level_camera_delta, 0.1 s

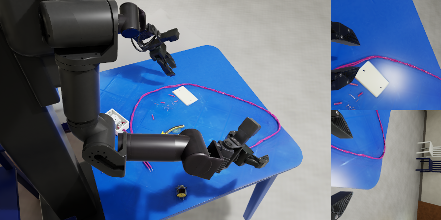R 319 880 559, 65 58 49, 59 1 -80, 103. L 35 949 1028, 50 87 -1, -12 6 -99, 47. Camera 1040, 0 77 64, 100 0 0

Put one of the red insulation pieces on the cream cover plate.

L501506473502507510499
